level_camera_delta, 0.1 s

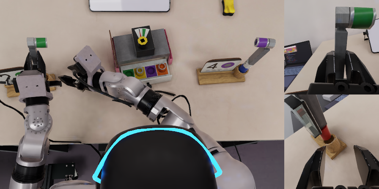R -218 587 250, -91 27 33, 41 37 83, 38. L -262 484 251, -19 -6 98, 93 30 20, 14. Camera 671, 0 95 30, 100 0 0

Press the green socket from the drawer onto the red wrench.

R500500500500500500501 L501507499500501500486
